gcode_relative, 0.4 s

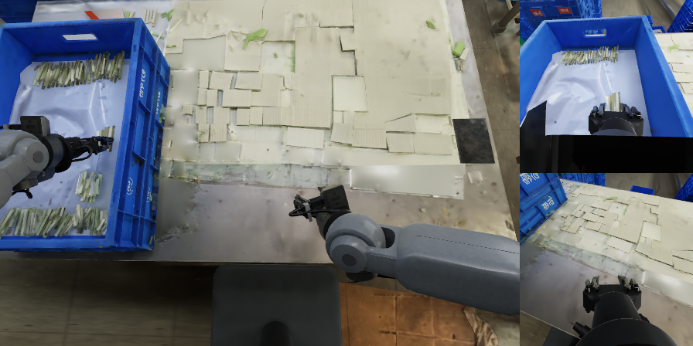R 477 -84 66, 47 17 -87, 34 -94 0, 60. L 608 469 119, 51 2 -86, 3 -100 0, 48. Camera 300 2 848, 28 5 -96, 2 -100 -5

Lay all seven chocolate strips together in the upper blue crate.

T1 G91 G1 X0.0 Y0.0 Z0.0 A0.0 B0.0 C0.0 S60.5
T2 G91 G1 X2.4 Y0.2 Z2.8 A-0.1 B-0.4 C0.2 S43.7
